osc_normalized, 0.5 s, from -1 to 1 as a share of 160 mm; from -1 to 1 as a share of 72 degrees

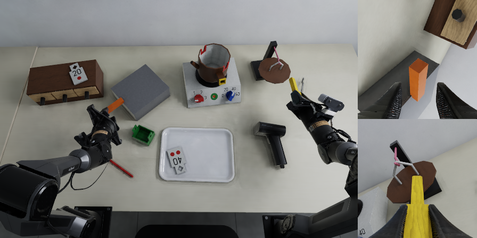R 425 -361 133, 95 18 -27, 2 -87 -50, 22. L 349 287 95, 81 17 -56, 45 43 78, 37. Camera 0 -1 855, 41 5 -91, 5 -100 -3

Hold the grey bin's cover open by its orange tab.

[0.161, -0.658, -0.364, -0.282, 0.003, 0.004, 1.00, 0.000, 0.000, 0.000, 0.000, 0.000, 0.000, 0.23]
